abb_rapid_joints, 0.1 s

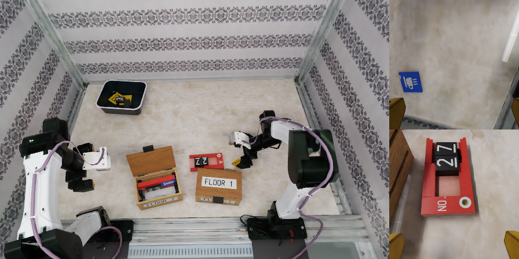R joints 1 98 53 -44 -49 -91, 274 -175 62, 0 75 -66, 100 3 3, 82. L joints 15 59 62 -85 9 97, 159 323 179, 18 -10 -98, -97 -17 -16, 90. Camera -167 -41 893, 56 2 -83, -1 -100 -3
T_ROB_R: MoveAbsJ [1.1,98.4,53.1,-43.9,-49.5,-90.7], vmax, fine, tool0;
T_ROB_R: g_MoveTo 82.3;
T_ROB_L: MoveAbsJ [15.0,58.6,62.1,-85.2,9.1,96.6], vmax, fine, tool0;
T_ROB_L: g_MoveTo 89.6;

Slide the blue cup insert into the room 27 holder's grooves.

T_ROB_R: MoveAbsJ [4.0,99.6,51.0,-38.7,-50.0,-86.2], vmax, fine, tool0;
T_ROB_R: g_MoveTo 82.2;
T_ROB_L: MoveAbsJ [23.4,63.1,64.3,-82.3,12.1,106.3], vmax, fine, tool0;
T_ROB_L: g_MoveTo 89.7;
